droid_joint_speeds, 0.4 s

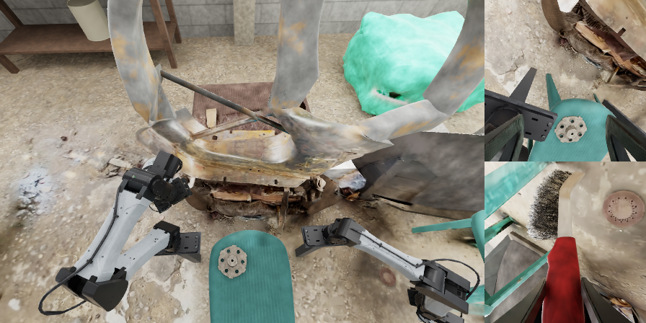R joints -126 178 111 0 -37 67, -218 -784 239, 31 -60 -73, 20 80 -57, 31. L joints -22 48 56 -84 0 -50, 123 260 680, 21 -8 -98, 44 -88 17, 74. Camera -160 48 1379, 52 -3 -86, -5 -100 0

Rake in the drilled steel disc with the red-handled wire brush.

[-0.01, 0.03, 0.02, 0.01, -0.02, 0.03, 1.00, 0.00, 0.00, 0.00, 0.00, -0.01, 0.01, 0.25]
